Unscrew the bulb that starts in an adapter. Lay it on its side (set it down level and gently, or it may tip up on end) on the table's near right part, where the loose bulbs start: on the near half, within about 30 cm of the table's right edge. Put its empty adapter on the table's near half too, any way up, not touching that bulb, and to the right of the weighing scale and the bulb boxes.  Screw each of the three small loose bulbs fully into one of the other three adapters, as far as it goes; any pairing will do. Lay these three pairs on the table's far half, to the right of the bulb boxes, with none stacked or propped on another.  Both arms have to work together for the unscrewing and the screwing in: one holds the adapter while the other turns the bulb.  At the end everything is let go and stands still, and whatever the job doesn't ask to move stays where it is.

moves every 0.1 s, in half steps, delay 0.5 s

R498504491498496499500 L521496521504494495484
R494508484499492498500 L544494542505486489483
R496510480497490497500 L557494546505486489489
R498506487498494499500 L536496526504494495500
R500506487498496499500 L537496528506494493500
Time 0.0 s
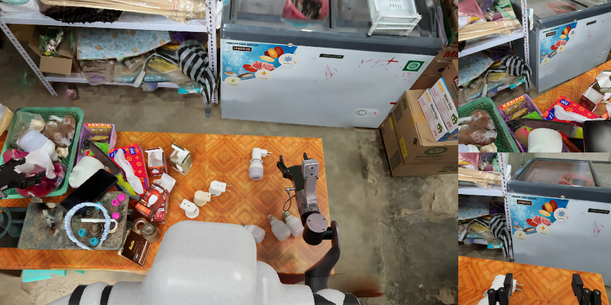C565 R552765374487525596599501513071e562758231 L364737347541558570586501449071e373714232

R495508482497492497500 L546494543507486490500
R496508478497490497500e528486483 L559494547508486488500
R500506487 L537494528504494493500
R500506487499494498500 L537494528504494493500
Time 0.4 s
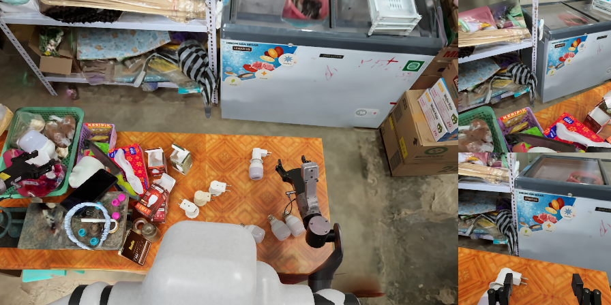C565 R551766371483526595598500518071e564757229 L370736354537554575590497457055e374717232

R495508482499492498500 L546492543507488490500
R496510478497492497500 L559492547508488488500
R498506487 L537494528504492493500
R498506487498494499500 L540494527506494495500
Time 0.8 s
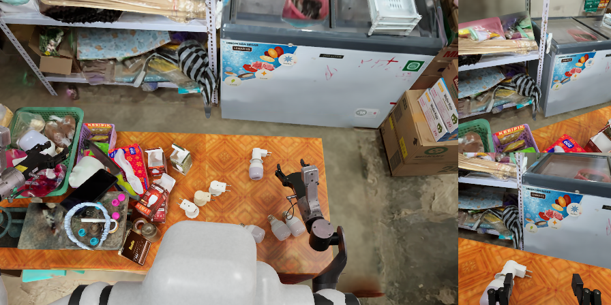C565 R550767368478528593597499523071e568755226 L379735363534548581593493465055e376722235

R495508482498492499500 L549494540507490492500e507522525
R496510478497490497500 L563492546507492490500e509526534
R496510478497490497500 L566496537506500502500
R496508480497490497500 L573498528503508509500
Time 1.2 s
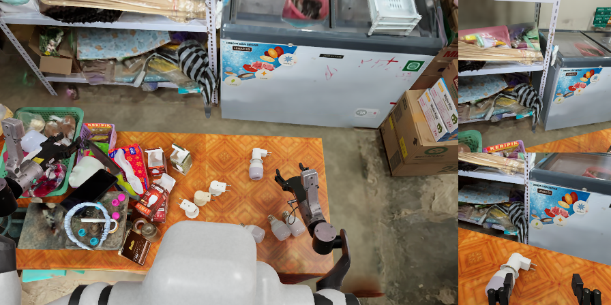C565 R549769365474530592596498528071e571754224 L387734370530543586596488473055e377728239

R494508479497490497500 L572500526502510513500
R496508480497492497500 L572502524504512516500
R496510478496492499500 L573504522502514520500
R496508478498490499500 L573504520502516520500
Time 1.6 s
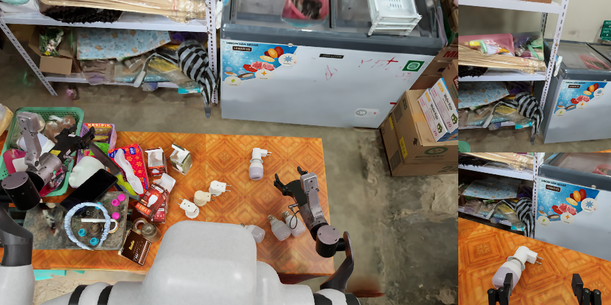C565 R548771361469531590594498534071e573752222 L396733378525538589597485479055e379732244

R498506487499494498500 L547500512503510511500
R500508487497494497500 L545502511500510513500
R497510482497492497500 L560504516501514517500
R496510480499492498500 L571502519502516520500
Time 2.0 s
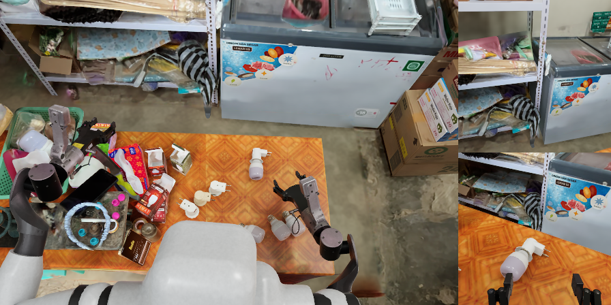C565 R547772357463534587592497540071e577749220 L410734383528539588596495472055e377731251

R496506486 L544500513500508513500
R498508487496494499500 L546498514501510511500
R497508482496492499500 L562502517501514517500
R498510479497490497500 L574506518502516520500
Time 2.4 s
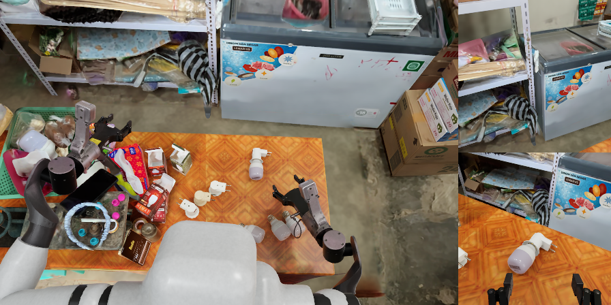C565 R546774354459536584589497545071e579748219 L422735386531542586593506464055e376728257

R498508487499494498500 L547500512503510509500
R500508487498494499500 L547502512502510509500
R497510482496492499500 L557504517501512517500
R498512479497492497500 L576504519501516519500
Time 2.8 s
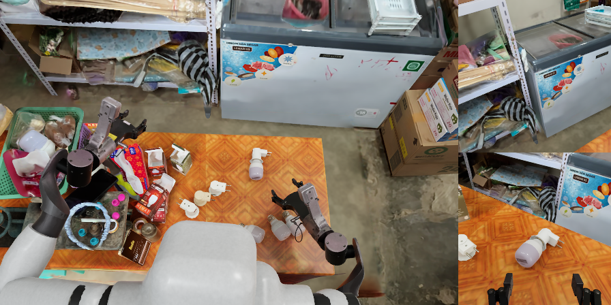C565 R545775351455537581587496550071e581746218 L432736389532545583589517457055e376728266

R498508487 L547498512501510511500
R498508487499494498500 L547500512501510511500
R495510482497492497500 L559506518501512517500
R498512479495490496500 L576506519501516517500
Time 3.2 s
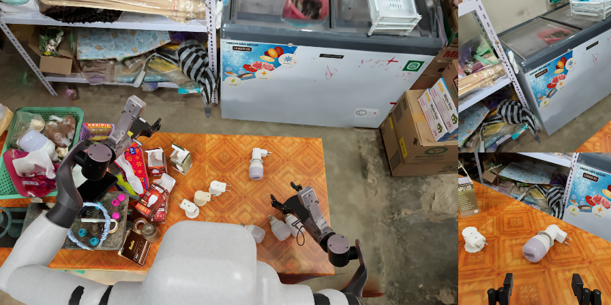C565 R544776348451538578584496555071e583744217 L443738392534548581582527450055e379728275

R500508485496494499500 L547500512501510511500
R500508487498496499500 L544502513501508511500
R495510482499492498500 L557506517501512517500
R496512478497490497500 L576506517501516519500e531468562
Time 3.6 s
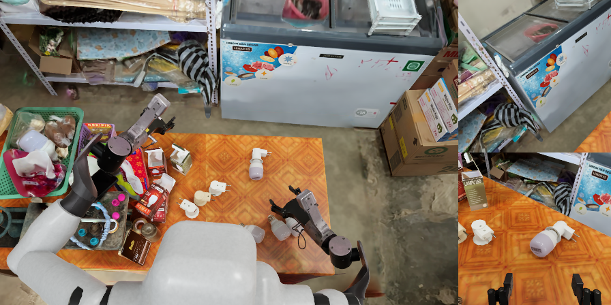C565 R542778345447540575581496559071e585742216 L454739395535551578575536444055e384728284

R500508487497494497500 L545500511501510511500e518472539
R499510483497494497500 L538508499497512516500
R494514473497488497500 L550520492492516525500
R493516469497486497500 L541528467486518525500
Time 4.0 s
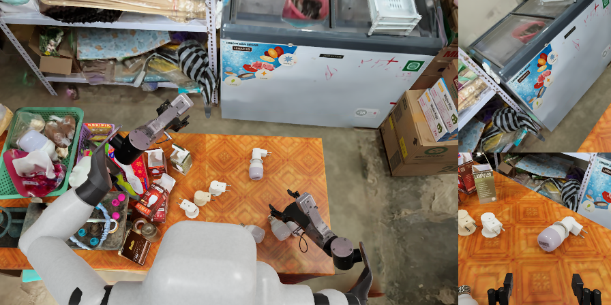C565 R542779342444542572578496563071e587740216 L465740399535555576566543438055e389726294

R496516472495486496500 L516532448482516524500
R499512481497492497500 L500520465489508515500
R499510483497492497500 L501520463489508515500
R495514475495490496500 L500532446482512520500
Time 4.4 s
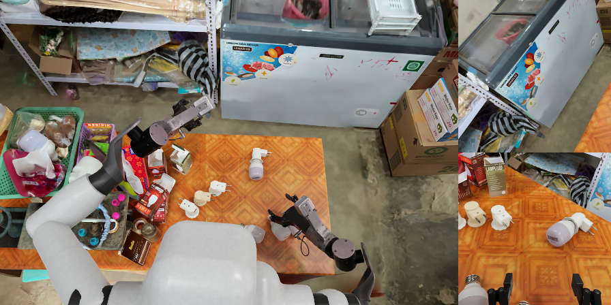C565 R540781338440544567573496568071e589739215 L475742400535561571554549432055e393721302

R498512480497492497500 L500524458487510515500
R498512479497490497500 L497522461489508515500
R495514474497488497500 L498534445481512521500e503452518
R498510480497492497500 L501524461487510517500e504454516
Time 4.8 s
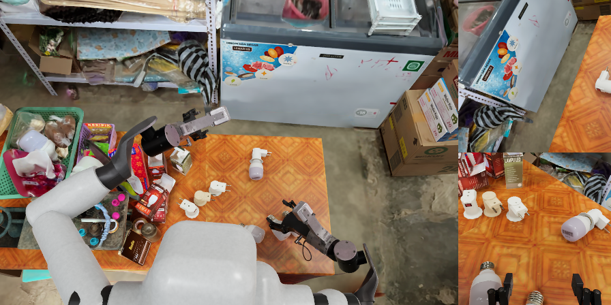C565 R539783333436546561567496574071e592736215 L479748391532573561540548422055e394715307

R498512480497492497500 L500520465489510515500
R493514475497488497500 L499530448483512520500
R496512480497490497500 L500524458487510517500
R496512478497492497500 L498520464488510517500
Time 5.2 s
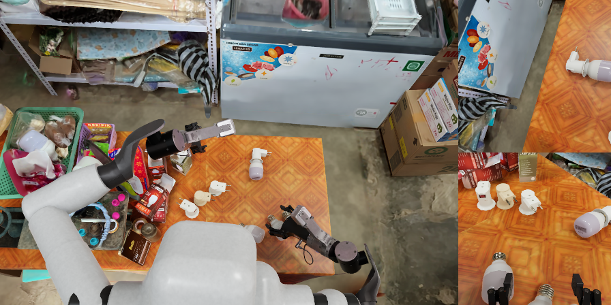C565 R538784329433549556563497578071e594734215 L479754382527581551530543415055e394710309

R494514473497488497500 L499532448482512520500
R494512477496490499500 L499522462489510515500
R496512480496492499500 L498526464488510517500
R494514473495488496500 L499538449481512521500e545456524
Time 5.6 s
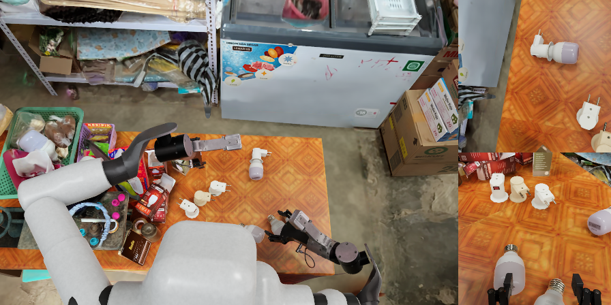C565 R537786325430551550557497582071e596733216 L479761371520590537518534408055e395700312

R496512478497490497500 L500528466487510517500
R498510480497492497500 L499530483489510515500
R496512478497492497500 L499540481487510517500
R494510479496492499500 L499540481487508515500
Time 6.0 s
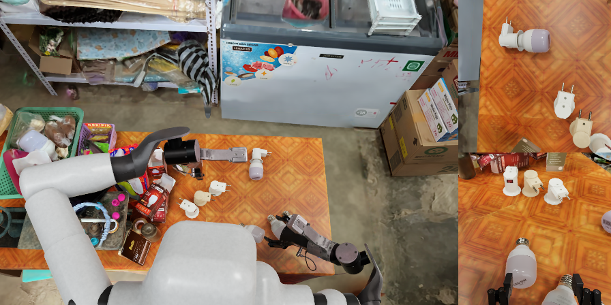C565 R535788320427553544550498586071e598731216 L479766362511596526506525403055e400691316

R496506486498494499500 L498522491493504508500
R500504494 L497518495495504509500e533474508
R501504498 L500520494493506508500e539470510
R501504498 L497518497495506509500
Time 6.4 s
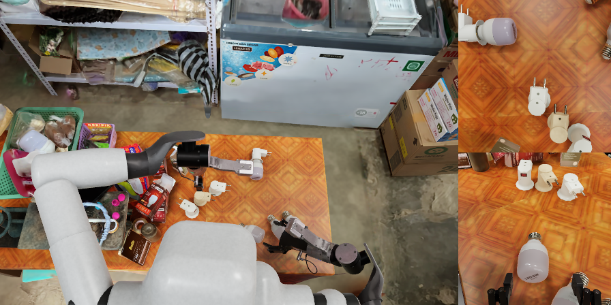C565 R534790316425555538544499590071e599730217 L479774355500599514496514401055e408685320

L497516495496504507500
L499514496496504505500
L499512496496502505500e526482504
L499512496496502505500e529478502
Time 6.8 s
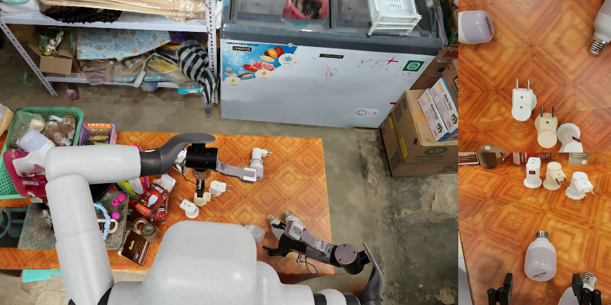C565 R534791314424555535542499591071e600729217 L479779352494600508491507401055e415682323

L498508501498504506500
L498510499496502505500
L498508499
hold
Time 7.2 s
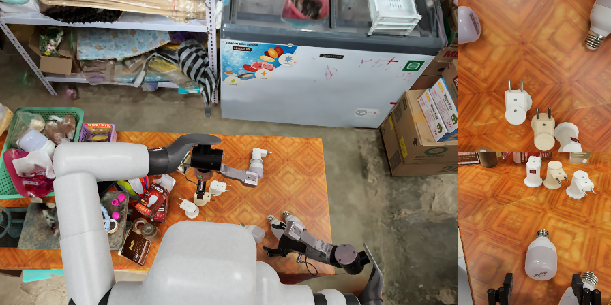C565 R534791314424556535541500591071e600729217 L479782350490599504489503401055e420680324

Le507488498
Le507488498
L499498504
hold
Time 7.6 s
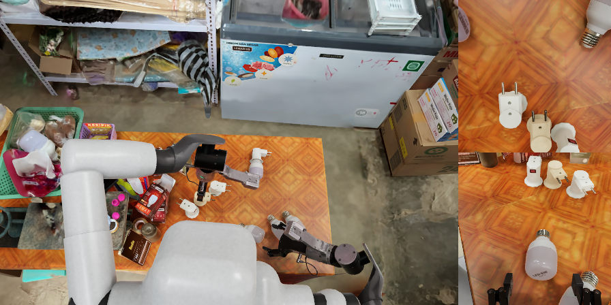C565 R534791314424556535541500591071e600729217 L479784350486599502487500401055e425678324

hold
hold
hold
hold
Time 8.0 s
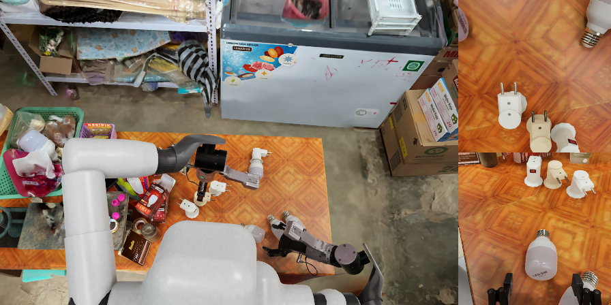C565 R534791314424556535541500591071e600729218 L479785350486599502487500401055e426677325

hold
hold
R483520509500506500500 L494526498500498492492
R468536517500512500500 L491548495498496485492
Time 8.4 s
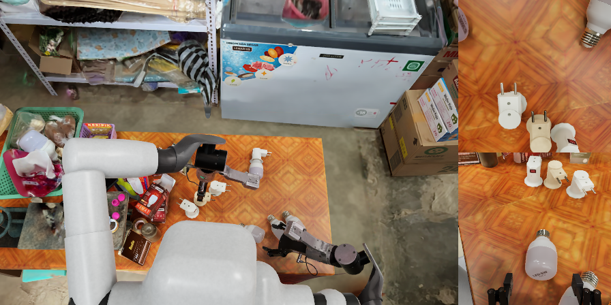C565 R534791314424556535541500591071e600729218 L479785350486599502487500401055e426677325

R462532516499512502500 L488552486496494486495
R469526514499506502500 L493542489497496491500
R475522513499504502500 L497532491497498495500
R481518513 L497526497e502508501
R484514510500504500500 L496522499499498498500e504504501
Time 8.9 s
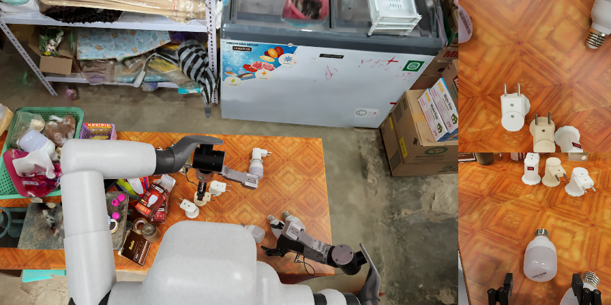C565 R532794315426556537544499590071e599731218 L478788350490599503488501401050e424679324

R492506506 L496512499
R493504504 L498510499
R494508505 L498512499
R494508507 L499512498
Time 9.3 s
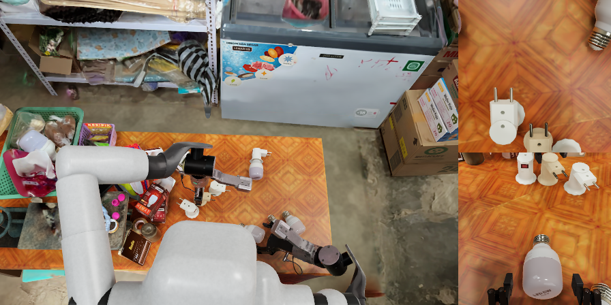C565 R526800318427556540548500588071e595736219 L477796349496600501490501401047e419685324

R494508507 L501512498
R492508506 L501514498
R492508506 L498514499
R494502505 L499508498
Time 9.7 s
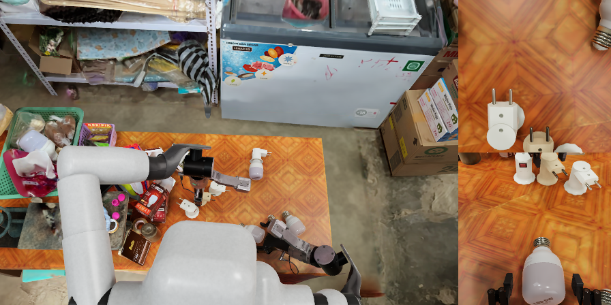C565 R524802319428556540549500587071e594738220 L477798349496600501491500400047e420686324

hold
hold
hold
hold
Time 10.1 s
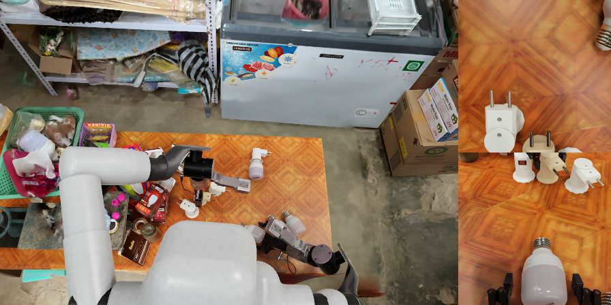C565 R523804319428557540549500587071e593739221 L477800349497600501491500400047e420687325

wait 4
R500500500500500500460 L500500500500500500460
R500500500500500500460 L500500500500500500460
R500500500500500500460 L500500500500500500466
R500500500500500500460 L500500500500500500468
R500500500500500500460 L500500500500500500468
R500500500500500500460 L500500500500500500468
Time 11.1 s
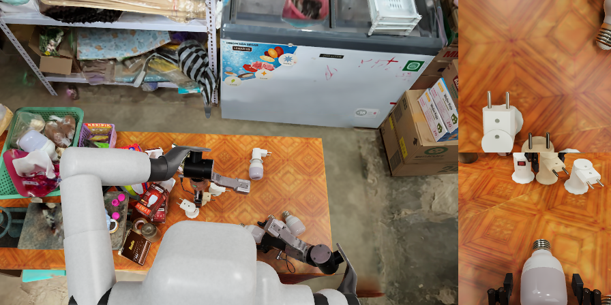C565 R523804320428556541549500587064e592740221 L477801349496600500491500400041e420688325

hold
hold
hold
hold
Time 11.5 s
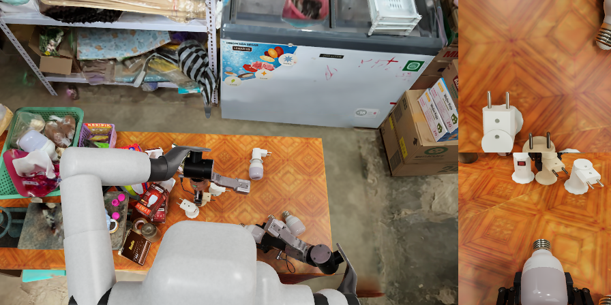C565 R523804320428556541549500587049e593740221 L477801349496600500491500400033e420687325

R499462510511500499490 L510458503500506492490
R500422521520500498490 L519416506502512486490
R502418521524500497490 L523402515506514481490
R504432520526500497490 L521410513506516481490
R506452516528500496490 L520434510506516479490
R508468515531500495490 L522452509506518475490e449494476
R507474512530500497490 L520462504504520472490e446506477
R509476513530500497490 L522466503504520472490
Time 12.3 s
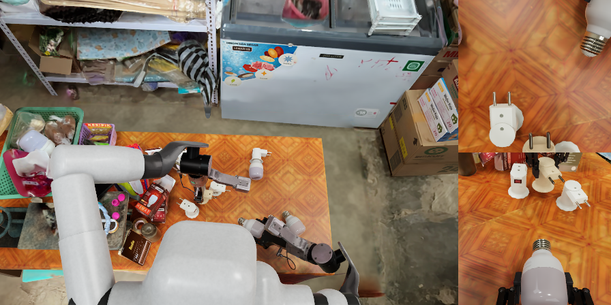C565 R522796322428553545549494587049e593738220 L479794348501600500486501401033e418683323

R511480514530500497490 L520468502506520475490
R512480514530500497490 L520466504506520473490
R512480516530502497490 L520466504504522472490
R510480516530502497490 L519466506504520474490
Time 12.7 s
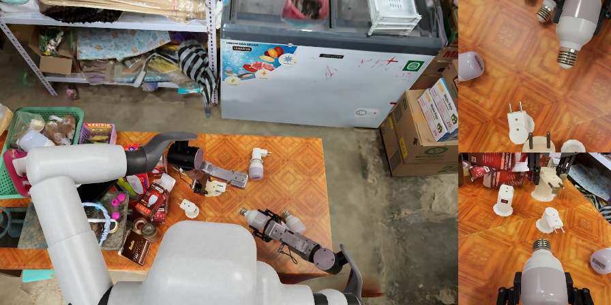C565 R523785327430544556549473583049e593736217 L484780350517598503473508404033e409676319

R510480516530500497490 L519468508506520475490
R509478517530500497490 L519468508506520473490e473526486
R511476518530502497490 L519468506504520472490e476530489
R511474518530502497490 L519468506504520472490
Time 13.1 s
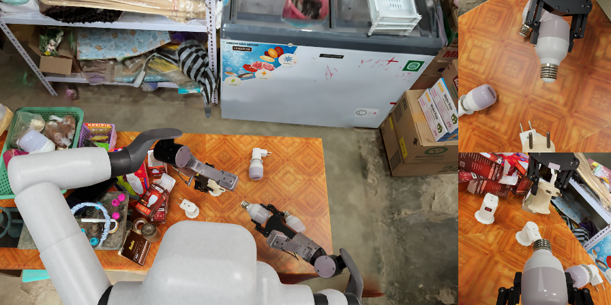C565 R525778331431529566547450573049e591736214 L489772350540592502459520411033e400677315

R511476518530502497490 L519468508506520475490
R511476520532500497490 L519468508506518475490
R511476520532500497490 L519468508504520474490
R513476521530502497490 L519470508504520474490
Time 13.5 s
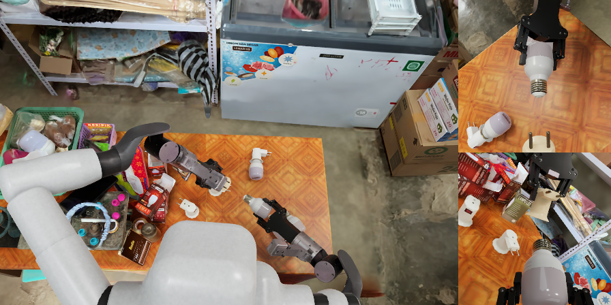C565 R526773334431515571546433559049e589738214 L494765351557582497450532420033e395680312

R511474520530502497490 L519470508506520475490
R511474520532502497490 L521470506506520475490e510536509
R511474520532502497490 L521470506504520472490e514538510
R512474522530502497490 L522470504504520472490
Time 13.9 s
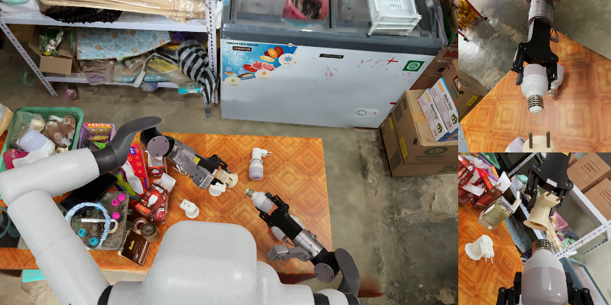C565 R527767337431499573544420541049e585742216 L499758351571569489445546430033e394685311

R512474522532500497490 L521470506506520475490
R513474521532500497490e507518540 L523468507506522475490
R510484516517502499490e516506524 L513482506502512486490
R501500504 L505498506e504514501
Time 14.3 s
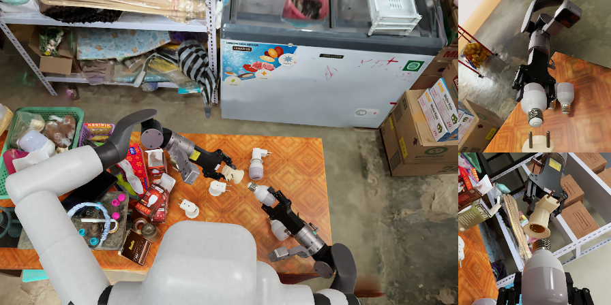C565 R529761341431484571542412521049e580747220 L503752352581555479445559441033e396690313

L499500502e497510497
hold
L497498503
hold
